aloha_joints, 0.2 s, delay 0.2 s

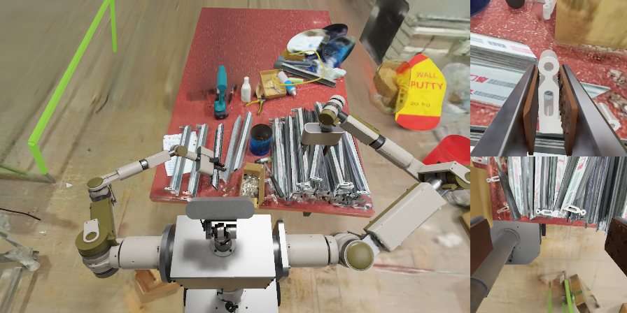R joints 25 38 -104 -70 -105 -125, 433 -375 373, 1 0 -100, -2 -100 0, 84. L joints 21 64 -78 -114 41 57, 531 30 73, 2 -76 -65, -100 -3 0, 13. Camera -173 -36 1279, 54 0 -84, -1 -100 -1
[0.359, 1.117, -1.355, -1.990, 0.722, 0.994, 0.15, 0.435, 0.664, -1.818, -1.230, -1.824, -2.174, 1.00]

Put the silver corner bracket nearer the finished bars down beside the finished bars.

[0.342, 1.110, -1.367, -1.992, 0.731, 0.982, 0.00, 0.435, 0.664, -1.818, -1.230, -1.824, -2.174, 1.00]
